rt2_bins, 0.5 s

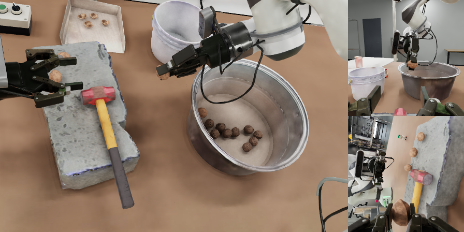R 470 -180 234, -22 88 -42, 32 -34 -88, 31. L 449 24 237, 22 -97 -1, -97 -22 0, 66. Camera -18 11 847, 49 -28 -83, -12 -96 25

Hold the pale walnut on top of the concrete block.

0 121 184 133 169 160 124 254 129 128 128 128 128 128 64
